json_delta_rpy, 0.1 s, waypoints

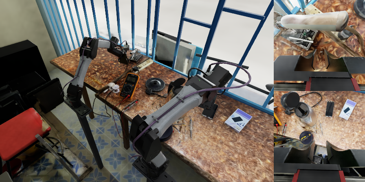R 280 -339 289, 66 19 -73, 26 -96 -1, 43. L 560 394 40, 56 -64 -52, -76 -65 -2, 29. Camera -278 -458 853, 54 48 -70, 67 -75 0

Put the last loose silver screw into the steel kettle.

{"right": {"position": {"x": -0.8, "y": 0.1, "z": 0.4}, "rotation": {"roll": 0.0, "pitch": -0.5, "yaw": -0.2}}, "left": {"position": {"x": -4.7, "y": 1.9, "z": -4.4}, "rotation": {"roll": -0.3, "pitch": 0.3, "yaw": -0.1}, "grip": 0.34}}
